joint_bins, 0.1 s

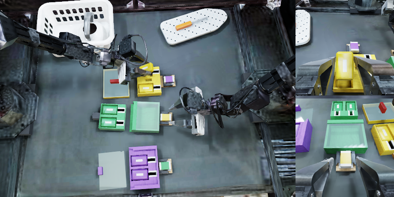R joints 21 3 61 41 -34 -19, -61 -102 56, 7 81 -58, 100 -10 -2, 41. L joints 22 21 35 37 -32 -24, 120 -30 66, 0 -88 -47, -100 -1 2, 33. Camera -279 -7 831, 34 -2 -94, -6 -100 0

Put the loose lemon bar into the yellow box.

128 128 128 128 128 128 173 128 129 128 127 127 129 0
